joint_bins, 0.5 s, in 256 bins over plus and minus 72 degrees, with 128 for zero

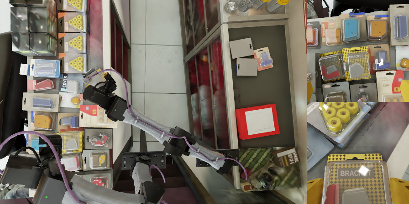R joints 61 158 143 -31 19 18, 377 382 104, 60 41 -69, 57 -82 0, 70. L joints 68 84 89 -67 -8 -14, 104 505 315, 4 48 -88, 100 -9 0, 92. Camera 273 188 974, 1 -6 -100, -1 -100 6

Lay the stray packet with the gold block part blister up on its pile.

128 128 129 127 128 128 240 128 128 128 128 129 129 254
